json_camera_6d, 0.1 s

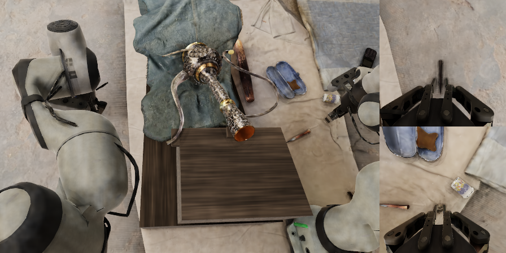R 519 -32 998, -8 37 93, 84 -47 26, 20. L -340 -31 916, -14 58 80, -98 -21 -2, 30. Camera 885, 9 -37 -92
{"right": {"position": [0.519, -0.032, 0.998], "rotation": [-0.529, -0.804, 0.273, 0.845, -0.467, 0.262], "gripper": 0.020}, "left": {"position": [-0.340, -0.031, 0.916], "rotation": [-0.160, 0.786, -0.597, -0.977, -0.211, -0.017], "gripper": 0.030}}

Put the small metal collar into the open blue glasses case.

{"right": {"position": [0.520, -0.036, 0.991], "rotation": [-0.529, -0.805, 0.269, 0.844, -0.467, 0.264], "gripper": 0.000}, "left": {"position": [-0.340, -0.031, 0.916], "rotation": [-0.160, 0.786, -0.597, -0.977, -0.211, -0.016], "gripper": 0.030}}
